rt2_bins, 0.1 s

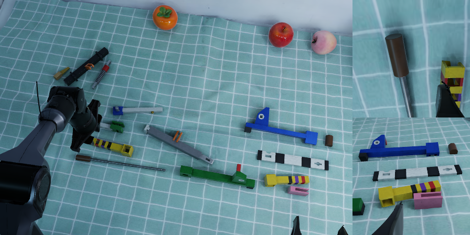R 171 -306 129, 92 -3 -38, -6 -100 -6, 100. L 341 292 58, -1 -5 -100, 99 -15 0, 34. Camera -5 3 1022, 41 6 -91, 15 -99 0

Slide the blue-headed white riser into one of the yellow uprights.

0 128 128 128 128 128 128 0 127 127 122 128 129 128 169
